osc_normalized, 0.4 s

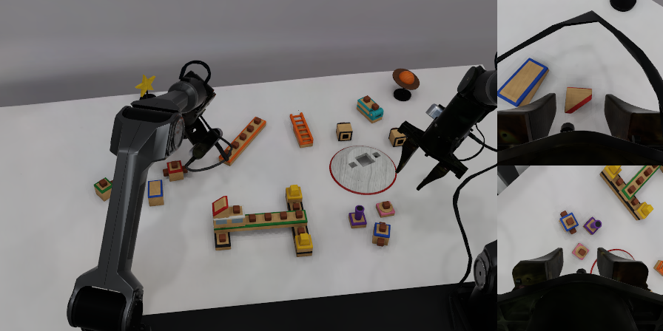R 279 -250 149, -4 39 -92, 70 66 25, 44. L 537 217 55, 41 30 -86, 61 -79 1, 53. Camera -489 151 1047, 68 -7 -73, -11 -99 0

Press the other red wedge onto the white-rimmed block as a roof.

[0.000, 0.000, 0.000, 0.000, 0.000, 0.000, 0.12, 0.026, 0.010, -0.072, -0.002, -0.002, 0.001, -0.08]
